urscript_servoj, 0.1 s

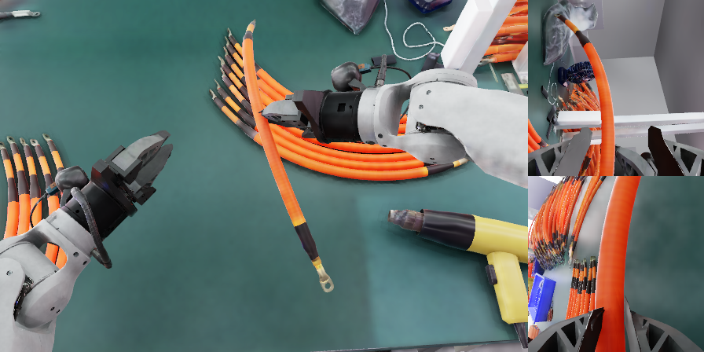R joints 5 -45 -26 -88 152 20 7, 542 3 240, 38 82 -43, 15 -51 -85, 17. L joints 97 -58 -91 -106 -124 33 4, 492 155 247, 75 -65 4, -6 -1 100, 42. Camera 106 30 804, 50 -3 -86, -6 -100 0
servoj([0.0895, -0.7931, -0.4516, -1.5413, 2.6454, 0.3564, 0.1201]) # right
rq_move(201) # right
servoj([1.6978, -1.0061, -1.5835, -1.8475, -2.1657, 0.5803, 0.0697]) # left
rq_move(124) # left

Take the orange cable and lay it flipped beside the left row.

servoj([-0.0010, -0.7951, -0.4087, -1.6313, 2.7420, 0.1950, 0.1902]) # right
rq_move(255) # right
servoj([1.6635, -1.0888, -1.5386, -1.8148, -2.2321, 0.5506, 0.0724]) # left
